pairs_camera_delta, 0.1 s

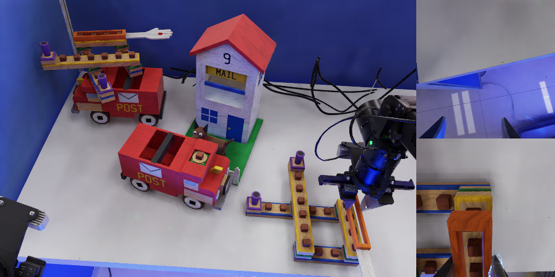R 292 134 724, -3 69 73, 100 7 -3, 26. L -290 192 560, -3 13 99, 95 32 -2, 44. Camera 701, 3 -68 -73

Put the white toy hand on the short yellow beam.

R: position x=+0 y=+2 z=+2 rotation rx=+0.4 ry=-0.3 rz=+0.3 grip=-26 | L: position x=+0 y=+0 z=+0 rotation rx=+0.0 ry=+0.0 rz=+0.0 grip=+1
